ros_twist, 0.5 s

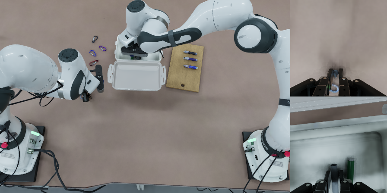R 453 39 16, 0 0 -100, 10 99 0, 20. L 221 267 13, 0 -1 -100, -98 -18 1, 16. Camera -271 -11 1123, 41 1 -91, 3 -100 1

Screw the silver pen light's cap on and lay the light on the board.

right_twist: {linear: {x: -0.001, y: -0.002, z: -0.011}, angular: {x: 0.00, y: 0.00, z: 0.00}}
right_gripper: {position: 0.019}
left_twist: {linear: {x: 0.001, y: 0.000, z: 0.028}, angular: {x: -0.01, y: 0.00, z: 0.00}}
left_gripper: {position: 0.000}
